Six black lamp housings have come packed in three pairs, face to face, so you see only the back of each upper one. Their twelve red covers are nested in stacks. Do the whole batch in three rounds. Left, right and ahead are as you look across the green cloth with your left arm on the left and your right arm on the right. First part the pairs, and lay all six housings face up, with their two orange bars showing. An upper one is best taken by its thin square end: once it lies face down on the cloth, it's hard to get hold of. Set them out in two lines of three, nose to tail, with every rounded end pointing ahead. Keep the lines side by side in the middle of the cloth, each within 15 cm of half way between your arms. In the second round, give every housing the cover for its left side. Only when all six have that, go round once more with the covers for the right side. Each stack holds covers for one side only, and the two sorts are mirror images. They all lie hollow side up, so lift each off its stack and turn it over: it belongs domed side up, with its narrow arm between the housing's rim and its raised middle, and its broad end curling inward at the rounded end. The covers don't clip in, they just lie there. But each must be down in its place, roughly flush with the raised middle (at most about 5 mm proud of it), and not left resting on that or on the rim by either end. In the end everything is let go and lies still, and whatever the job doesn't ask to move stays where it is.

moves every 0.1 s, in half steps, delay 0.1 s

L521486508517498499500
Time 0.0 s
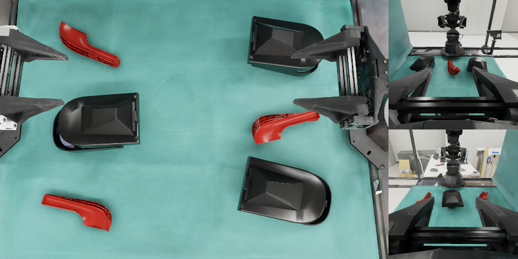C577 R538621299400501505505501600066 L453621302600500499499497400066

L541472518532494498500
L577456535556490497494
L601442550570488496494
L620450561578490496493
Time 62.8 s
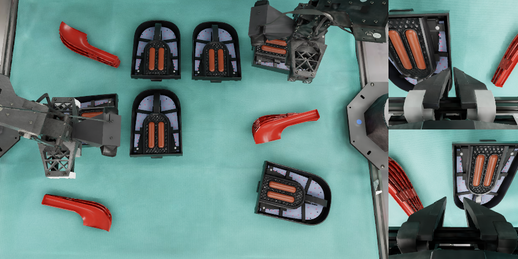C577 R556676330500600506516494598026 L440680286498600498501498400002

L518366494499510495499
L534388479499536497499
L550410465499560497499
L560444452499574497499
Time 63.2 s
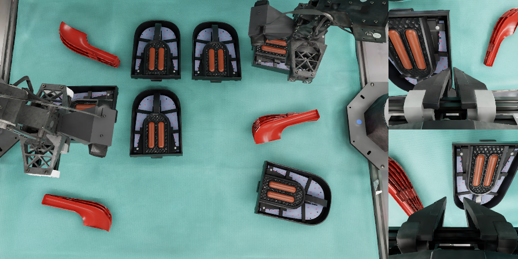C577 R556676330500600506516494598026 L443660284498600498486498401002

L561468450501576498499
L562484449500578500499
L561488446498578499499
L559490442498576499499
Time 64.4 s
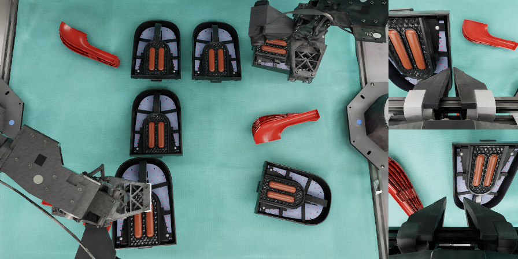C577 R556676330500600506516494598026 L467665256496600501400497497002

L506594494
L504580498
L502564497
L502536497
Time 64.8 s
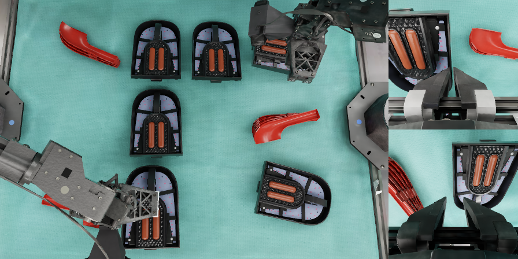C577 R556676330500600506516494598026 L468680255497600501400497500002

L503514499
L503500499
hold
hold
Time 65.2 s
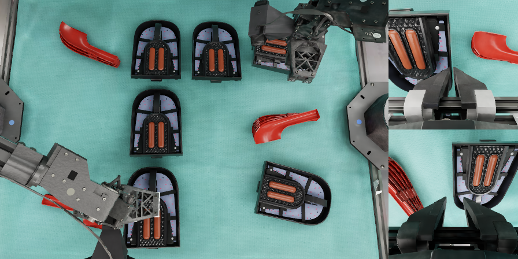C577 R556676330500600506516494598026 L468683255497600501400497500002

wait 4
L501504498
L501510498
L500514500
L499518502
L499520502
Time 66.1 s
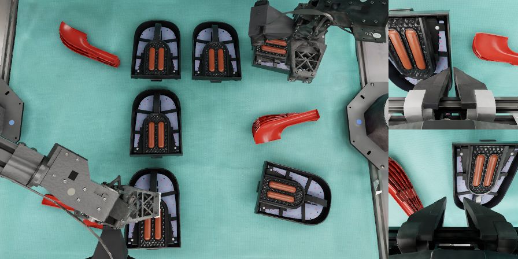C577 R556676330500600506516494598026 L469684254498600500400498500002

L499518502
L499514502
L499510502
L497506501499500502514
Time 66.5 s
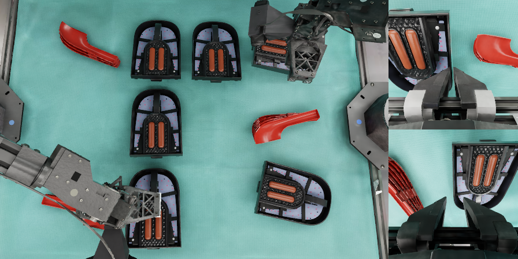C577 R556676330500600506516494598026 L469686254498600500400498500002

L499504502499500502514
L497504501499500502511
L498504503
L498504503
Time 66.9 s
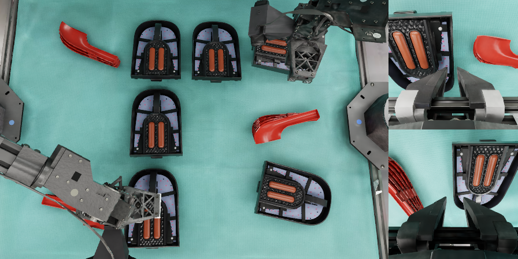C577 R556676330500600506516494598026 L469686254498600499400498500015

L499504502
L499504502
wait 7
R503516499502498501500 L502480501
R505528499 L499460502
R509550496 L500424500
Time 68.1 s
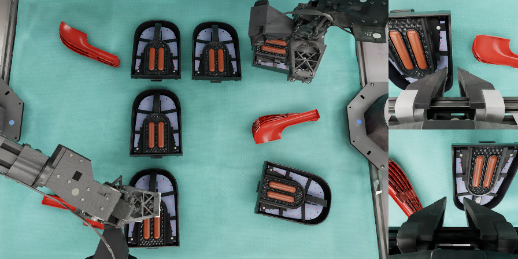C577 R556677330499600507516493598026 L468687254496600500400496500015

R511562493503498499500 L508390498499498495500
R510560495 L507372519495494485500
R508552495 L500368542491488480500
R506538494 L486376573489480472500
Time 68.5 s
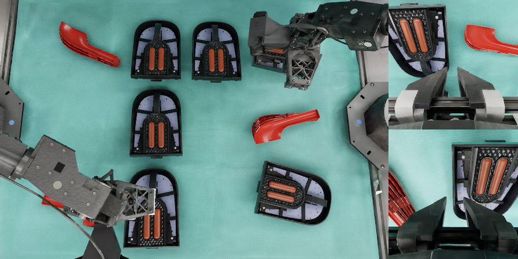C577 R557685330498600508516492598026 L467672257498600500400498499015

R506528494 L467392592488476469500
R506518494499500497488 L450408601489474465500
R506510494499500497488 L440416602490474463500
R507508493498500499480 L429432602491472462500
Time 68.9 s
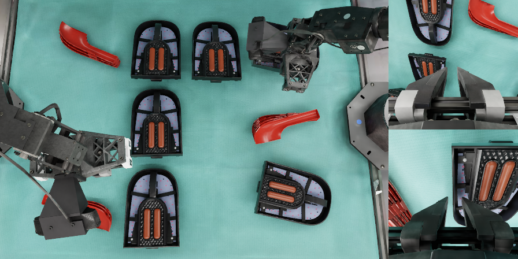C577 R557689330499600509516492598014 L459652275519598493403518483015

R506506494498498499486 L421444599492470460500
R508504495 L409466595493468458500
R507504497 L402482592494466456500
R507504497 L416498573498470461500
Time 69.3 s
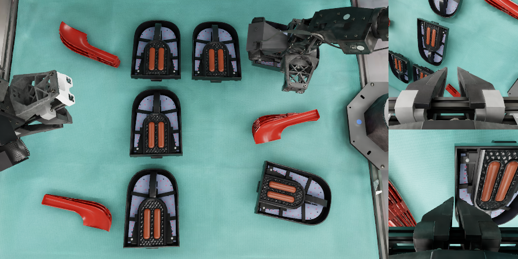C577 R557689330498600508516492598002 L446644291541591494413537467015

R507504497 L433508555498474468500
R505502499 L464512528500486484500
R504502498 L488508512499492495500
R507502497 L501504503
